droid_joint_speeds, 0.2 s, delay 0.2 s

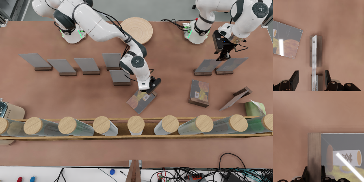R joints 42 53 11 -77 -4 143 6, 479 108 44, 6 24 -97, 73 -67 -12, 24. L joints -8 -37 8 -160 6 123 84, 329 534 235, -2 -1 -100, -100 -4 2, 50. Camera 874 19 1046, -35 0 -94, -1 100 0

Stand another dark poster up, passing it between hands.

[0.10, -0.40, 0.00, -0.32, -0.32, 0.08, -0.24, 1.00, 0.00, 0.19, 0.03, 0.47, -0.24, -0.58, -0.12, 0.16]
